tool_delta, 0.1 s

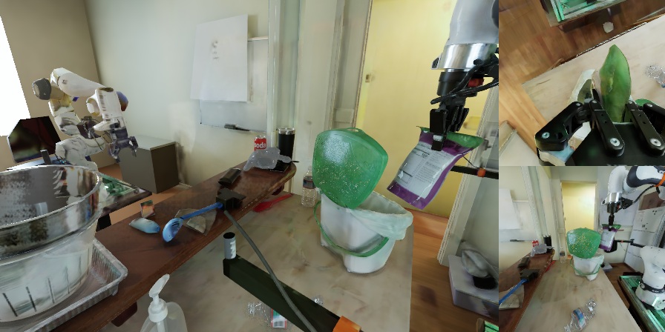R 463 154 584, -2 100 -1, -86 -2 -52, 27. Camera 580, 0 34 94, 100 0 0

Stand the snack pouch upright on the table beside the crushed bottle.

R508510502501501502474
